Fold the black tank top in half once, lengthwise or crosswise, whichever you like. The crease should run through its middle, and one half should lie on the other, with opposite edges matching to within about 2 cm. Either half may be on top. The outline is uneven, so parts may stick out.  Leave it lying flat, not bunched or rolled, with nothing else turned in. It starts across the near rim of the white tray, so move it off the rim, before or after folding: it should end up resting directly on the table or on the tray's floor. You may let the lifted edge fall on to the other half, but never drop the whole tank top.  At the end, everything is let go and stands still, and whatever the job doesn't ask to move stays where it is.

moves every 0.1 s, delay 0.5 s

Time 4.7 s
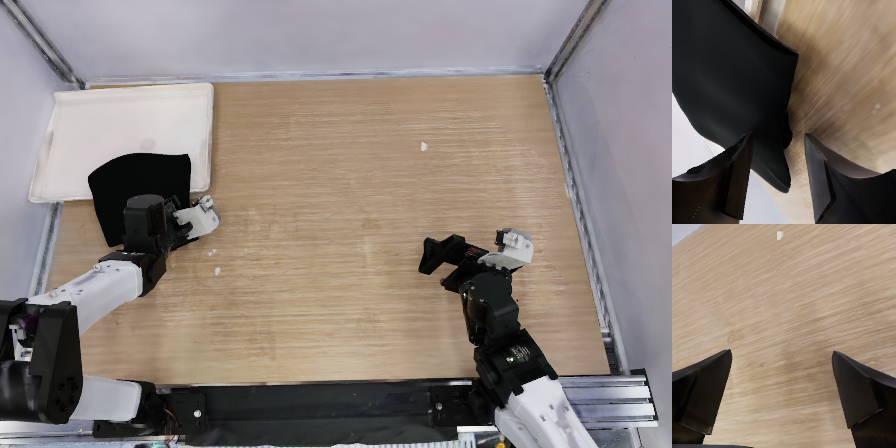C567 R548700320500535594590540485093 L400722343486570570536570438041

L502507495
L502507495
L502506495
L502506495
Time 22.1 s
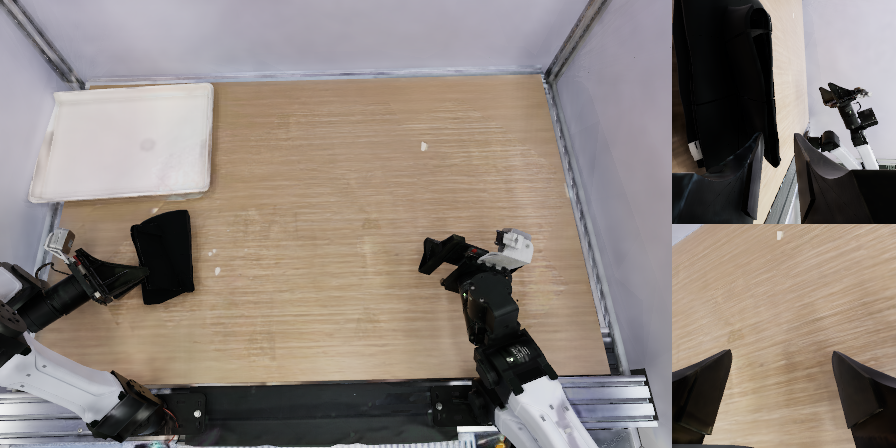C567 R548700320500535594590540485093 L404709313574515565527404492027

L497462495496503524514
L498475496494502518500
L498493497493501510500
L500503498493502506500
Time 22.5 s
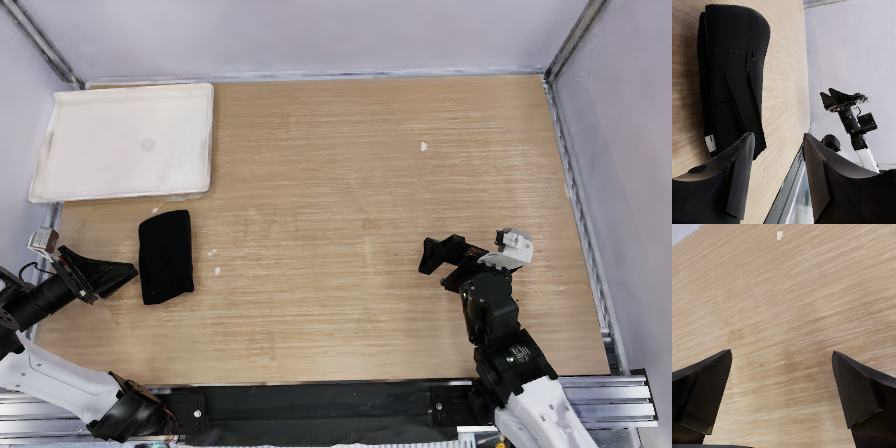C567 R548700320500535594590540485093 L397706313572518567531405492048

L501504498496502506500
L501503499498503506500
L500502499499503506500
L500502499500503506500
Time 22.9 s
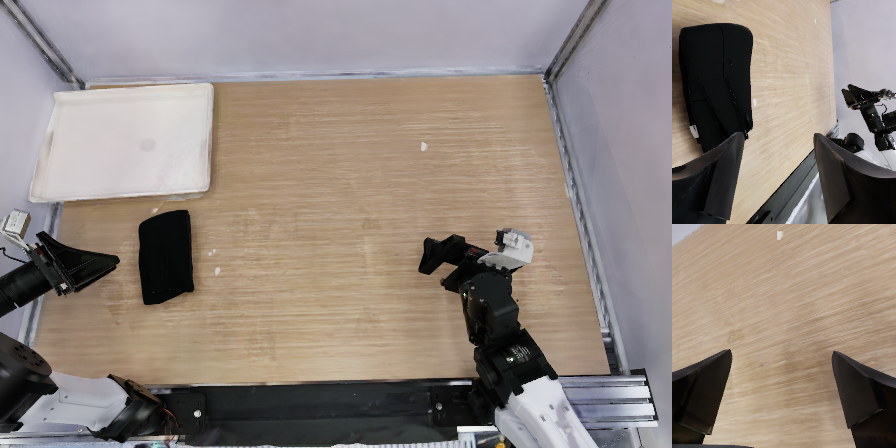C567 R548700320500535594590540485093 L396692312567532567550414492064

L500501500500502506500
L499499501501502504500
L499498501501501503500
hold
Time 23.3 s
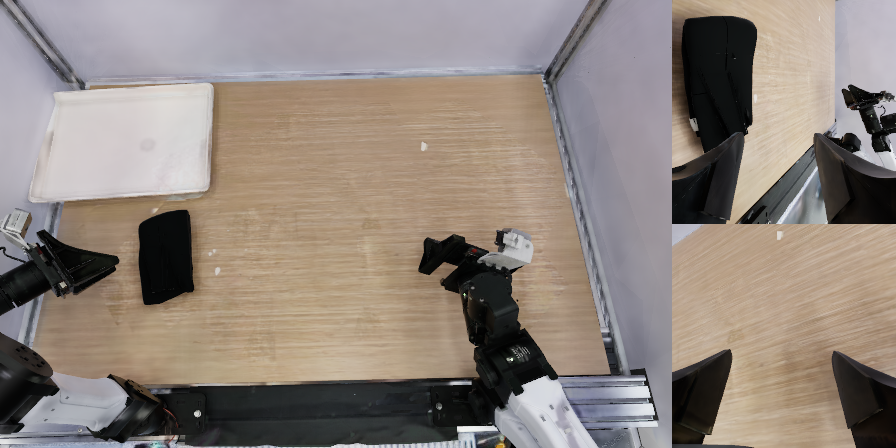C567 R548700320500535594590540485093 L396693312567535566549413496064

hold
hold
hold
hold
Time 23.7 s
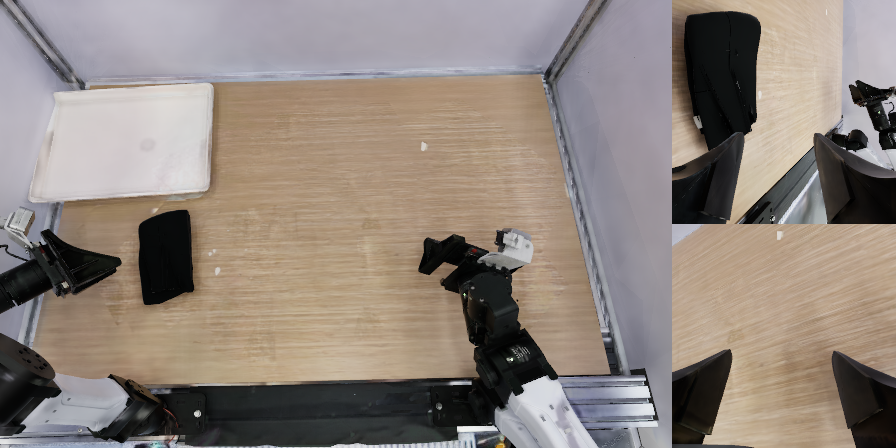C567 R548700320500535594590540485093 L396694311567538564553415496064

hold
hold
hold
hold
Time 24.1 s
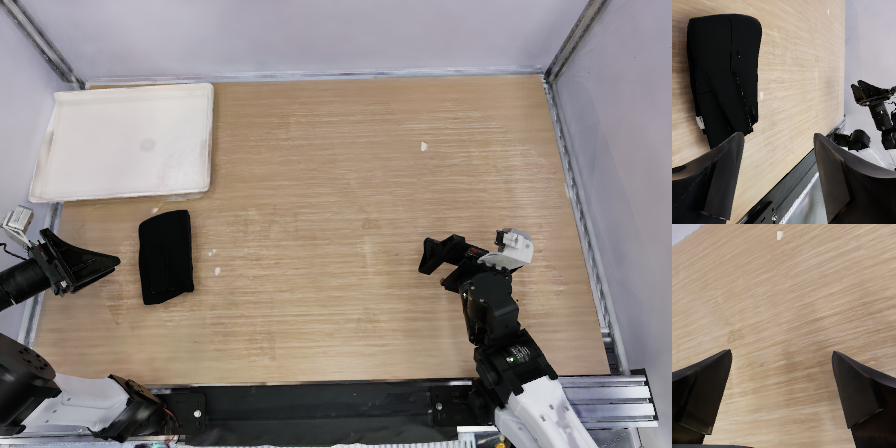C567 R548700320500535594590540485093 L395693312566539564554416495064

hold
hold
hold
hold
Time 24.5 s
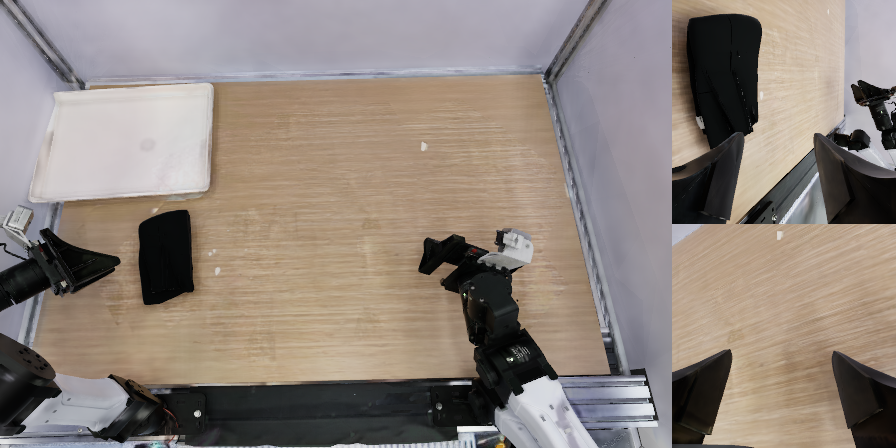C567 R548700320500535594590540485093 L395693312566539564554416495064

hold
hold
hold
hold
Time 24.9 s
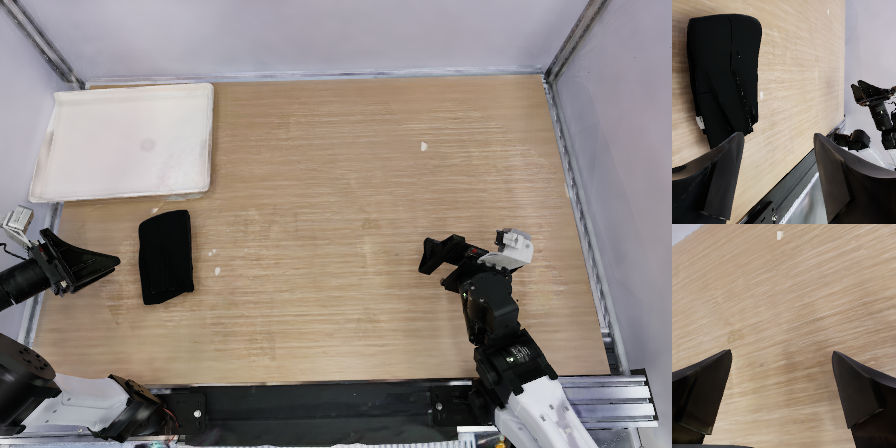C567 R548700320500535594590540485093 L395693312566539564554416495064

done
